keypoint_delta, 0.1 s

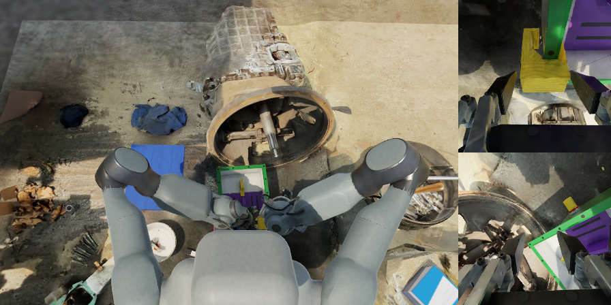R 180 1293 356, 13 87 47, -52 46 -72, 41. L 113 1395 271, 48 87 4, -9 0 100, 67. Camera 1583, -1 93 38, 100 1 0

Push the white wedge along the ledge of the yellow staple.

R500500500498502497503498503 L497496499501499506502499497
